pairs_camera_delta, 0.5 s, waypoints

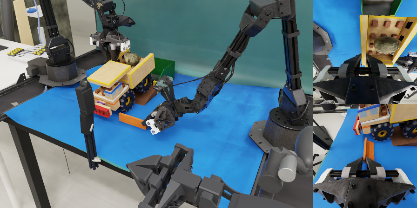R -36 59 905, -78 26 57, 44 -43 79, 8. L -168 -161 1022, 3 83 55, 87 25 -42, 15. Camera 546, 0 -86 -51

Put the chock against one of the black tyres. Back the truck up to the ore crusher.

R: position x=-22 y=-6 z=+7 rotation rx=+0.0 ry=+0.9 rz=+0.6 grip=-8 | L: position x=+0 y=+0 z=+0 grip=-15
